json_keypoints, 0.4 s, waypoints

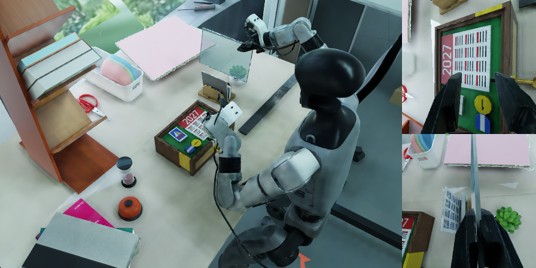R 390 -255 210, 81 13 -58, 4 -99 -16, 4. L 310 17 124, 45 -52 -72, -83 5 -56, 34. Camera -129 679 1012, 38 -52 -76, -81 -59 0
{"right": {"points": [293.4, -271.1, 279.0, 389.6, -243.7, 211.6, 390.6, -267.3, 207.6]}, "left": {"points": [255.6, 80.3, 210.0, 287.4, 18.6, 108.5, 332.4, 16.1, 138.6]}}

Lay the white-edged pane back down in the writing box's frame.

{"right": {"points": [270.4, -237.9, 278.6, 375.2, -205.9, 228.6, 380.5, -225.0, 231.4]}, "left": {"points": [293.8, 127.0, 188.3, 336.5, 48.8, 103.4, 381.8, 65.9, 127.7]}}
